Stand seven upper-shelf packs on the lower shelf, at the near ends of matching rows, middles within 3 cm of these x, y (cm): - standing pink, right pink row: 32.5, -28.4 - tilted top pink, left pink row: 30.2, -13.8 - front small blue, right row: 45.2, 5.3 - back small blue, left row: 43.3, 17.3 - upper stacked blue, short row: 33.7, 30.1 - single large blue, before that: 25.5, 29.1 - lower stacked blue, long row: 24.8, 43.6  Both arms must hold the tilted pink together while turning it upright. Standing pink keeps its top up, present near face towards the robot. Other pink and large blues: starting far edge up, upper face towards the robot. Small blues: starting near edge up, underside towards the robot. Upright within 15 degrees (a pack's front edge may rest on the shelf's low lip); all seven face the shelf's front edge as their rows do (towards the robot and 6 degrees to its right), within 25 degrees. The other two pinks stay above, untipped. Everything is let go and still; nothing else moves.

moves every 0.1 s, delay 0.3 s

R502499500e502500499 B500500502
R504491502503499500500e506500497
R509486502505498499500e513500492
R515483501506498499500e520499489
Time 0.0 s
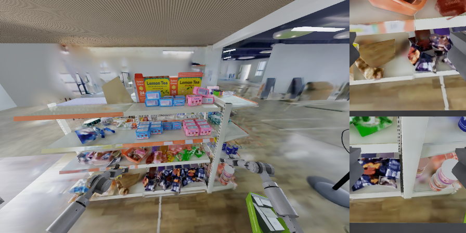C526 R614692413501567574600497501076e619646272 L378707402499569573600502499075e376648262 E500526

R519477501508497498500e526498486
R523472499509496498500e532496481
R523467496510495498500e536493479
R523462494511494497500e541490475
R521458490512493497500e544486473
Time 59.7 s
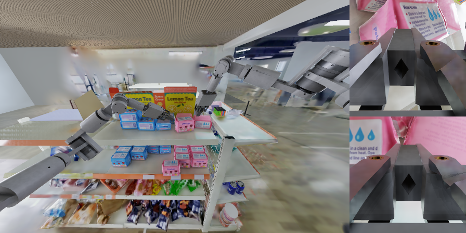C526 R537577418487588546598504519000e613516342 L492580412572554544568431474000e373578350 E500526

R500501503 L500500502500499501500
R500500503 L500500502
R501500503 L500500502
R501500504501500499500 L500500503501499500500
R500500504 L501500503
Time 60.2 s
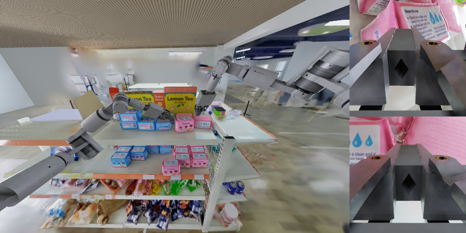C526 R537577419488587547598503519000e612516343 L492580412571555544568432475000e374577350 E500526

R500500503 L501500502
R500500503501499499500 L500500502500499501500
R500500503
hold
hold
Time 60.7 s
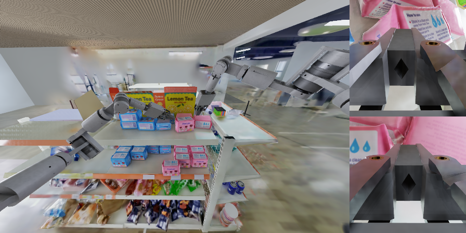C526 R538577421489587549598502520000e611516343 L492580414570555546569432475000e375577350 E500526

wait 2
R500507500 L501506500
R500512500 L501512500
R500514500 L501513499
R499514501 L500514500500499500500
R499514501500499500500 L500514500
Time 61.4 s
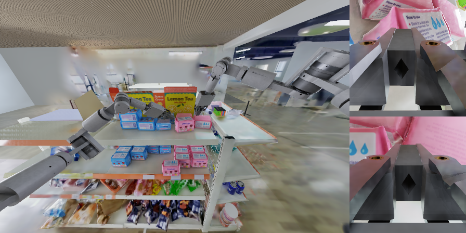C526 R537579422489587549598501521000e611517343 L492582414569555547570433476000e375578350 E500526

R500514500 L501514499
R495510499 L505510500
R490507498 L508507502500499500500
R487505497 L510506502
R488505497 L510506502
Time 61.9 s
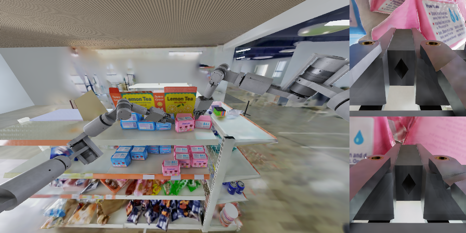C526 R536586422489587549598501522000e611520344 L493589414569555547570433476000e375582348 E500526

R493503498 L505503501
R494502498 L505502501
R491503498 L507503502
R493503498 L505502501
R497496497 L502495498
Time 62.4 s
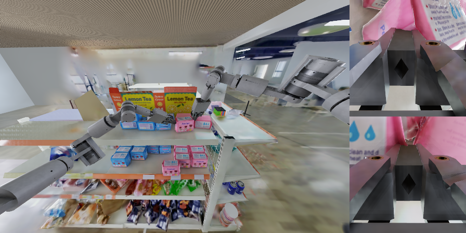C526 R532588421489586549598500521000e608521345 L497590415569555548570433476000e378583349 E500526

R498488496 L501489497
R498487496 L501487497
R498485497 L501485496
R498486496 L501485496
R498485496 L501485497
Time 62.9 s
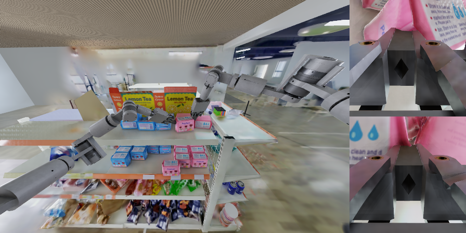C526 R532586421490587549598499520000e607520344 L497589415568556548571433477000e379582349 E500526

R499490497 L501490498
R498496498 L501496499
R498499499
hold
hold
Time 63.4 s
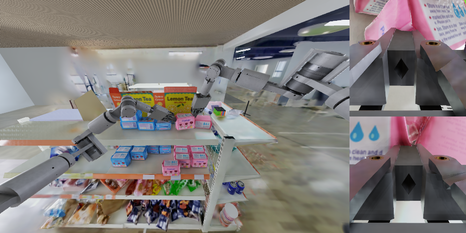C526 R532581419490587549598499520000e607517343 L497584414568556548571434477000e380578350 E500526

hold
R500500493 L501499494
R501500487500500502500 L502499489499501500500
R501500486 L502499488
R501500486499501501500 L502499488500501501500
R501500486 L502500488
R501500486500501501500 L503499488500502500500
R501500486 L503499487
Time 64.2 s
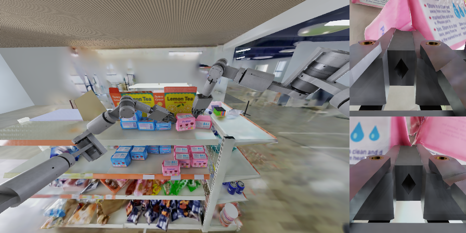C526 R532580414489587549598501519000e610516343 L498584409568557547571434477000e380579350 E500526

R501500486500500502500 L502500488500501501500
R501499486 L503499488
R501499486 L503499488500501500500
R501500486500501501500 L502500488500502501500
R501500486 L502500488
